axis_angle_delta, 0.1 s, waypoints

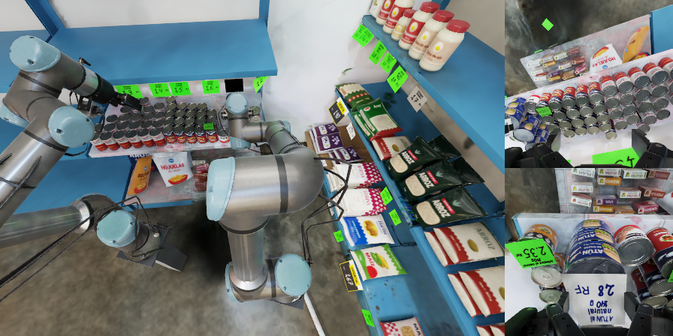R 616 50 728, 57 21 -79, -34 94 1, 71. L 369 371 938, 49 1 -87, -1 100 1, 88. Camera -109 -200 1453, 53 13 -84, 24 -97 0

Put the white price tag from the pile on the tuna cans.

right position: 0.0 0.0 -0.1; rotation: -0.84 0.42 0.36 0.6; gripper: 8.4
